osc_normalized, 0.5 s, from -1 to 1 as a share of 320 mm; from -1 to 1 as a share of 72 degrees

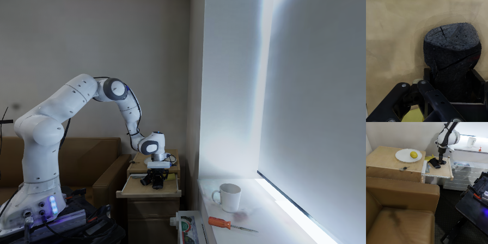R 593 -39 169, 0 1 -100, -66 75 0, 56. Camera -200 -848 732, 79 60 -13, 61 -79 2

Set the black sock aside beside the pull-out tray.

[-0.003, 0.001, 0.011, 0.000, -0.002, 0.000, 0.65]
